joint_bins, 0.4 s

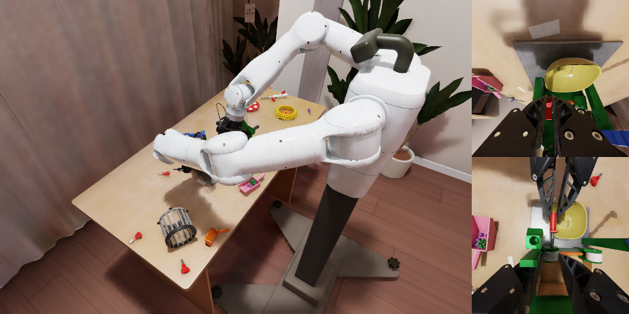R joints 17 -93 -54 -74 99 27 19, 467 65 89, 13 24 -96, 98 -16 9, 25. L joints 16 -52 14 -50 133 17 68, 481 145 85, -10 -69 -72, 99 -16 2, 10. Camera -54 745 856, 41 -59 -69, -82 -57 0

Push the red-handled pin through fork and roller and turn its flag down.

128 128 128 128 128 128 128 0 128 128 128 124 129 125 125 0
